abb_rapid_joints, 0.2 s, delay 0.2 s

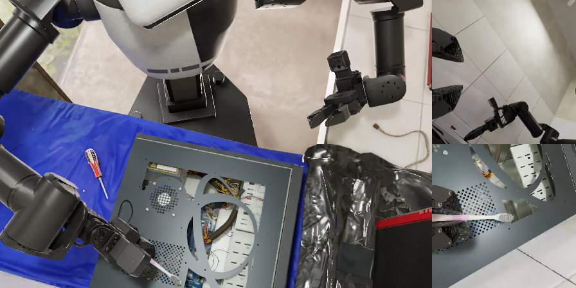R joints -82 -46 70 -95 -88 75 -6, 531 -155 242, 31 29 -91, 70 -71 1, 10. L joints 20 71 -11 -82 -49 -80 74, 299 310 346, 49 -71 50, -26 -67 -69, 36. Camera 579 4 1202, -31 5 -95, 18 98 0
T_ROB_R: MoveAbsJ [-81.9,-45.9,69.9,-95.1,-87.7,74.9,-5.8], vmax, fine, tool0;
T_ROB_R: g_MoveTo 10.4;
T_ROB_L: MoveAbsJ [19.8,71.0,-11.0,-81.6,-48.5,-80.2,74.1], vmax, fine, tool0;
T_ROB_L: g_MoveTo 35.6;

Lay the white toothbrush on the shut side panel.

T_ROB_R: MoveAbsJ [-80.9,-45.7,70.1,-94.8,-86.9,74.2,-5.6], vmax, fine, tool0;
T_ROB_R: g_MoveTo 0.0;
T_ROB_L: g_MoveTo 36.4;
